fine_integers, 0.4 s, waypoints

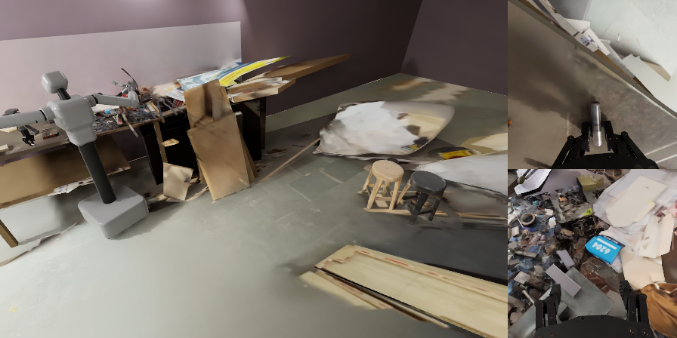R 359 -543 144, 72 40 -57, 48 -88 -1, 72. L 273 304 11, 0 1 -100, -44 90 1, 19. Camera -2399 723 1097, 49 -66 -57, -80 -60 0
35898,-54276,14413,-25039,-6336,-13140,7227,27325,30423,1122,-7050,30605,194,1854

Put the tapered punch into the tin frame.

35898,-54276,14413,-25039,-6336,-13141,7240,27310,30389,1174,-7040,30625,174,0
